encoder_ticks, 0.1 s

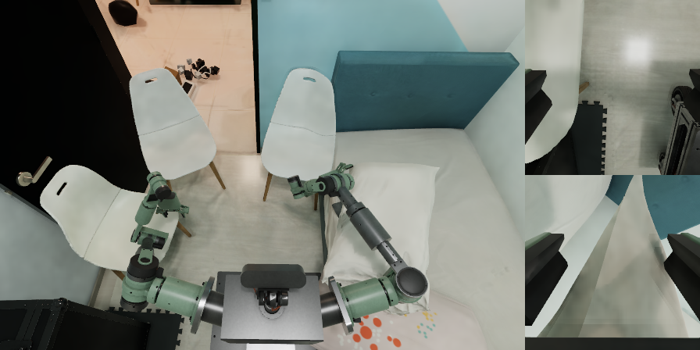R joints 2 102 -58 -54 78 100 17, 630 -424 178, 49 -86 -12, 58 21 79, 61. L joints 44 70 -82 -110 -55 143 -55, 405 461 122, -2 2 -100, 2 -100 -2, 75. Camera -170 21 1353, 55 1 -83, 1 -100 -1
2074,3207,1391,1435,2931,3181,2242,61,2546,2840,1118,799,1417,3673,1421,75

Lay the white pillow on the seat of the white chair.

2088,3226,1439,1402,2845,3179,2235,21,2546,2840,1118,799,1417,3673,1421,75
